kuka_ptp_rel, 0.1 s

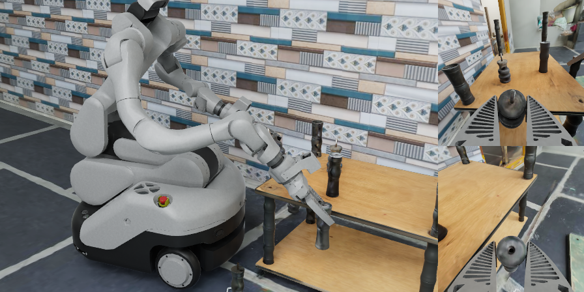R joints -26 -26 -17 -93 37 -65 -4, 690 -184 377, 65 21 -73, 28 -96 -3, 63. L joints 101 45 5 -149 -29 21 35, 414 198 461, 91 -7 -40, -12 -99 -12, 57. Base. Camera 872 -1616 1118, -33 88 -34, 93 36 0

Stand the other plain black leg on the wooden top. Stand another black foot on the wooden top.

R: PTP_REL {A1 0.70, A2 -1.01, A3 -0.99, A4 -0.02, A5 2.42, A6 0.02, A7 -0.78}
R: GRIP(22.0)
L: PTP_REL {A1 -2.69, A2 -0.61, A3 0.66, A4 -0.58, A5 -2.09, A6 3.38, A7 0.83}
L: GRIP(16.9)
